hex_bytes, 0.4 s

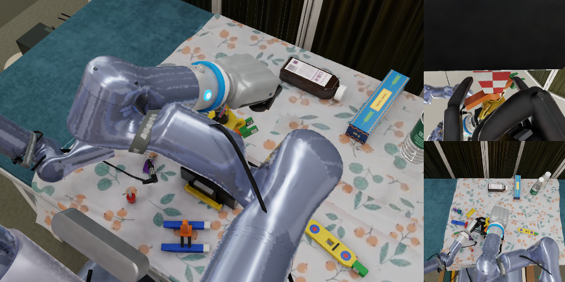R 25 555 467, -36 85 38, 74 1 67, 25, tips -37 71 128, -36 118 135, -33 84 80, -50 84 71, -68 90 65. L -3 723 494, 79 -27 -56, 57 -2 82, 55, tips 47 53 130, 50 127 138, 39 83 80, 54 84 68, 70 91 59. Camera 822, 0 82 57, 100 0 0

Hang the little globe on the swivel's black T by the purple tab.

4F490E644AFA6B860AAC98008008008008008008008008008008008008008008007D99774E887DC2E9015D2800800800800800800800800800800800800800800800
